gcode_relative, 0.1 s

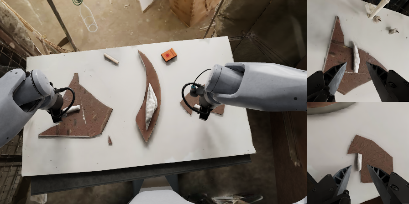R 321 -195 41, -2 2 -100, 90 -43 -2, 41. L 347 319 47, -1 0 -100, 96 29 -1, 53. Camera 149 3 847, 24 -2 -97, -6 -100 0

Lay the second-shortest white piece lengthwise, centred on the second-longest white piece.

T1 G91 G1 X-0.1 Y-0.4 Z-0.4 A0.0 B0.0 C0.0 S41.4
T2 G91 G1 X0.1 Y0.3 Z-5.1 A-0.3 B-0.1 C-0.2 S38.2
